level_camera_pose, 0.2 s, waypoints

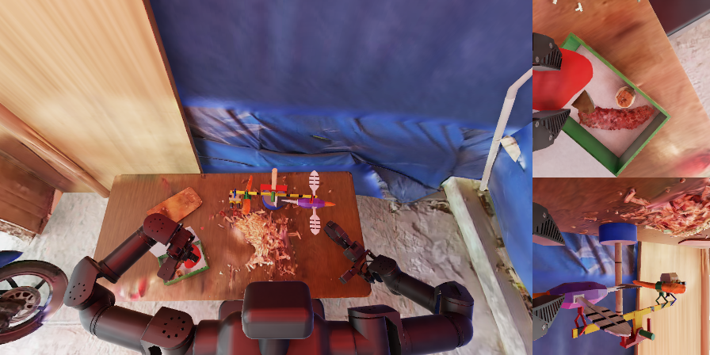R 249 1151 340, -66 -1 75, 2 -100 0, 61. L -339 1166 220, -6 100 5, -89 -8 45, 43. Camera 1268, -1 90 44, 100 1 0
R562788335434499575502400500061 L415792305494600505411492545043

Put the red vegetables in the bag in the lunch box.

R562788335435500576501400500061 L415793305494600505411492545000
